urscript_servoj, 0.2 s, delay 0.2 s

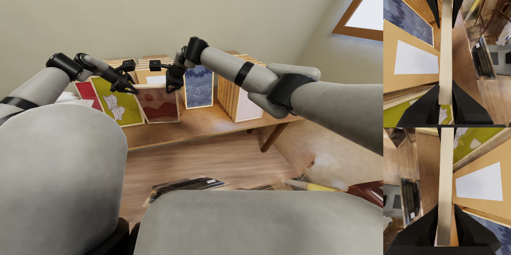R joints -65 0 -47 -75 -5 40 -65, 599 169 271, 17 50 -85, 96 12 26, 32. L joints -30 64 -4 -96 14 4 -82, 580 314 272, 28 -57 -77, -96 -11 -27, 18. Torso joints 612. Base. Camera 66 59 557, 70 0 -71, 0 -100 0
servoj([-1.1372, 0.0061, -0.8201, -1.3064, -0.0809, 0.6974, -1.1313]) # right
rq_move(164) # right
servoj([-0.5161, 1.1129, -0.0751, -1.6711, 0.2426, 0.0731, -1.4332]) # left
rq_move(205) # left
set_torso([0.612])
set_base([0.000, 0.000, 0.0000])

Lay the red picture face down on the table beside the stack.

servoj([-1.1384, 0.0124, -0.8193, -1.3194, -0.0738, 0.6958, -1.1337]) # right
rq_move(255) # right
servoj([-0.5156, 1.1214, -0.0720, -1.6813, 0.2568, 0.0846, -1.4316]) # left
rq_move(255) # left
set_base([0.000, 0.000, 0.0001])
